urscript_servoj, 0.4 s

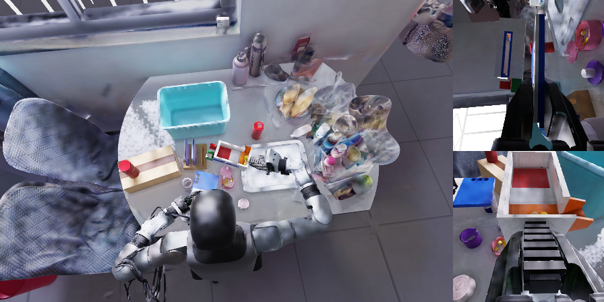R joints -29 -78 22 1 62 -2 59, 287 -144 172, 32 88 -34, 94 -35 -1, 22. L joints 20 68 -5 -33 54 -24 20, 188 78 130, 56 -82 -9, 1 11 -99, 8. Camera -21 -20 1068, 37 -2 -93, -8 -100 -1
servoj([-0.5023, -1.3564, 0.3756, 0.0122, 1.0896, -0.0283, 1.0326]) # right
rq_move(186) # right
servoj([0.3427, 1.1879, -0.0952, -0.5775, 0.9370, -0.4201, 0.3450]) # left
rq_move(230) # left

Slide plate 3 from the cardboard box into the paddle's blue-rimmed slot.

rq_move(255) # right
servoj([0.2603, 1.1474, -0.1258, -0.6661, 0.9174, -0.4174, 0.2175]) # left
rq_move(255) # left
